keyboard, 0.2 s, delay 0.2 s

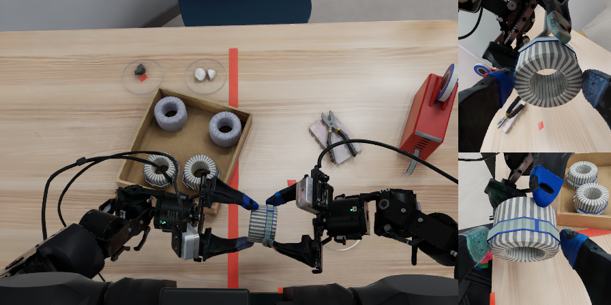R 42 722 184, -92 39 5, 12 17 98, 63. L 15 728 183, 99 2 -14, -12 70 -71, 62. Camera 865, -3 92 39, 100 3 0

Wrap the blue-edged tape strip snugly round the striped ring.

R> d1 f2 z17 L> d2 r4 w1 i1 l2 x15
